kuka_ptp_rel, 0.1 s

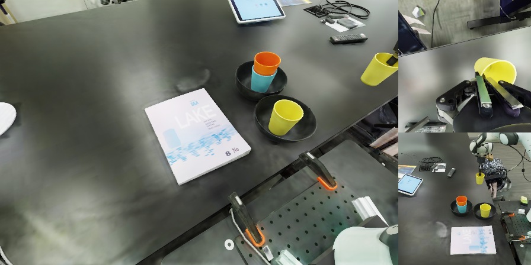R joints -34 39 -29 -101 29 128 -69, 336 -541 122, 4 11 -99, 16 98 12, 6. Camera 145 276 469, 51 -30 -81, -47 -88 3

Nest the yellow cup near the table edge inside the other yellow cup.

PTP_REL {A1 2.71, A2 -4.48, A3 -0.63, A4 -4.85, A5 -1.98, A6 1.17, A7 2.65}
GRIP(0.2)
